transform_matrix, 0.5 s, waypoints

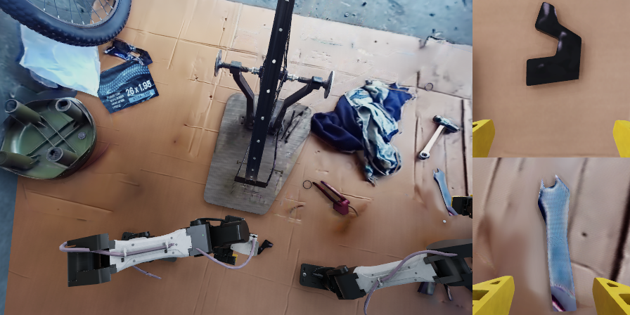R 332 -709 90, 47 11 -88, 25 -97 1, 55. L 73 18 79, -2 -42 -91, -100 4 1, 86. Camera 107 27 1021, 25 4 -97, 17 -99 0
right matrix: 0.847 0.249 0.471 0.332 0.223 -0.968 0.111 -0.709 0.483 0.011 -0.875 0.090; gripper: 0.055
left matrix: -0.037 -0.999 -0.025 0.073 -0.907 0.044 -0.419 0.018 0.420 0.007 -0.907 0.079; gripper: 0.086

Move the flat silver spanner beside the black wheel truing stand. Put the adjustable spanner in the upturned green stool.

right matrix: 0.836 0.220 0.503 0.336 0.174 -0.975 0.138 -0.716 0.521 -0.028 -0.853 0.081
left matrix: -0.066 -0.997 -0.039 0.073 -0.898 0.076 -0.434 0.006 0.435 0.006 -0.900 0.085
